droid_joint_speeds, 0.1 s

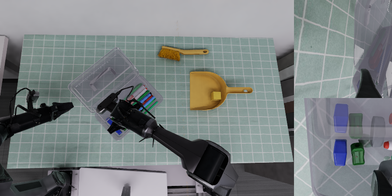R joints 58 115 -92 -1 68 16, 227 49 96, 2 2 -100, 67 -74 0, 21. L joints 35 96 -35 -67 67 65, 279 270 99, 41 -74 -54, 12 -54 83, 34. Camera 147 12 868, 21 -6 -98, -1 -100 6

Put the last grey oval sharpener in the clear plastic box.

[0.00, 0.00, 0.00, 0.00, 0.00, 0.00, 1.00, 0.02, 0.12, -0.05, -0.10, 0.00, 0.18, 0.65]
